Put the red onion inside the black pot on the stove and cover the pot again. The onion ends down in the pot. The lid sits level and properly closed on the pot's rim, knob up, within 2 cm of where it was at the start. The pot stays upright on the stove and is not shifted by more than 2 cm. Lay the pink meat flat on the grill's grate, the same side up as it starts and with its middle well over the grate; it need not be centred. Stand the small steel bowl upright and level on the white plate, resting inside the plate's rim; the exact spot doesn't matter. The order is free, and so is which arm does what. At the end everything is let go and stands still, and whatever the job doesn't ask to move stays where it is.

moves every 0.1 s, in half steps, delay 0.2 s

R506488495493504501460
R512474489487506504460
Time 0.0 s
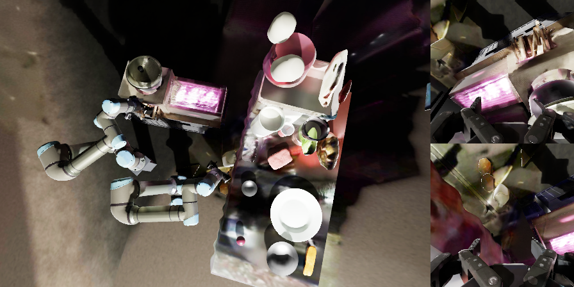C579 R509831272529588537424498565088 L393829372533587536424502565088

R523450478474512505460
R531436471467516506460
R548424463457522507472
R558422459455524507481
R572428457450526506494
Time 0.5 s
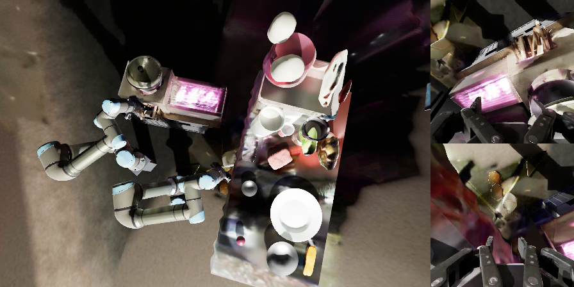C579 R515820267529595515431509572034 L393829372533587536424502565088

R578436457450526503500
R579452461455522501500
R573462464460520502500
R556476475470514500500
R542482483479510498500
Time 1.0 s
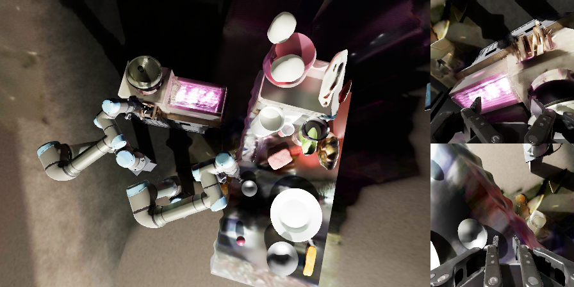C579 R530807258525594478444533576028 L393829372533587536424502565088

R519492494490504498500
R509496497
hold
hold
hold
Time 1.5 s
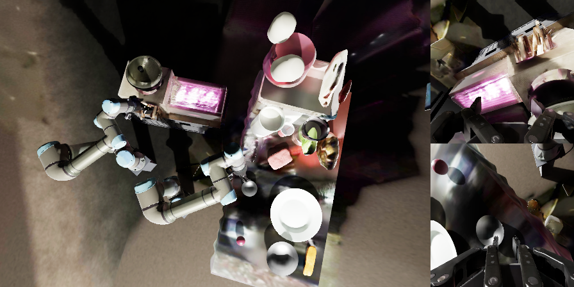C579 R537804255524591465449542575028 L393829372533587536424502565088

R504516493
R508530485
R511556471
R514566465
R514562468
R511548476
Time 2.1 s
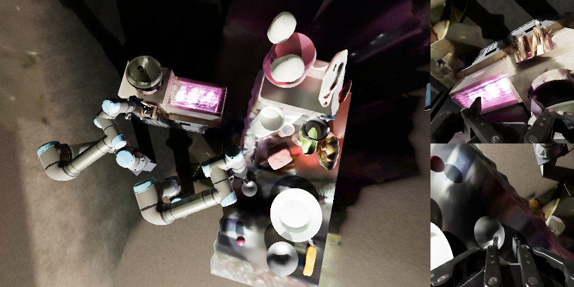C579 R539811252524591465449542575028 L393829372533587536424502565088

R508534485
R507530488
R504516493
R500508497
hold
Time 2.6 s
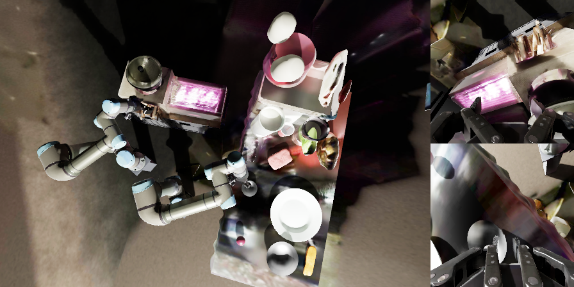C579 R541821248524591465449542575028 L393829372533587536424502565088

hold
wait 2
R500498500500500500472
R500498500500500500472
R500498500500500500473
R500500500500500500488
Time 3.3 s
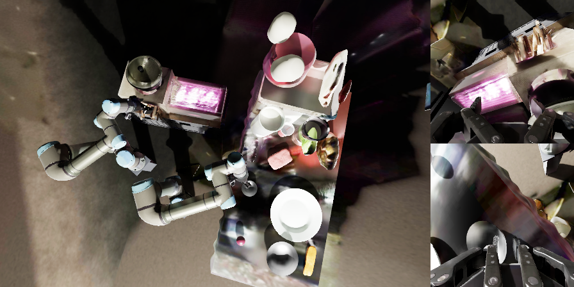C579 R541821247524591465449542575020 L393829372533587536424502565088

R500502500501500501493
R500502500501500501493
R500502500501500501493
hold
hold
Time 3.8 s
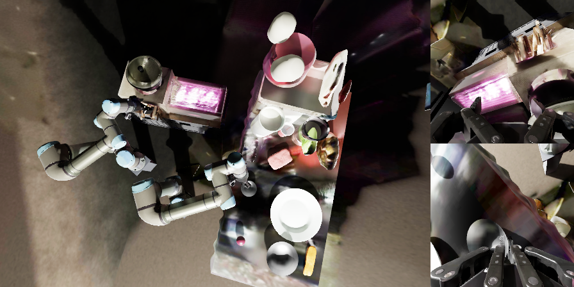C579 R541821247524591465449542575007 L393829372533587536424502565088

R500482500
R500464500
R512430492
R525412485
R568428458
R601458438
